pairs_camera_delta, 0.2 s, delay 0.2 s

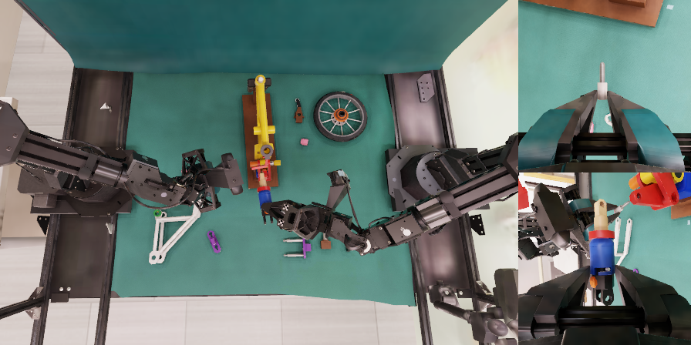R 23 80 597, -83 -24 50, 47 20 86, 27. L -125 8 724, 22 -14 97, 28 96 8, 10. Camera 793, 2 -22 -97

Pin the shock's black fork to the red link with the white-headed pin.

R: position x=+3 y=-38 z=+25 rotation rx=+1.3 ry=+2.9 rz=+3.6 grip=-27 | L: position x=+7 y=+0 z=-12 rotation rx=+13.0 ry=-1.0 rz=+6.6 grip=-10
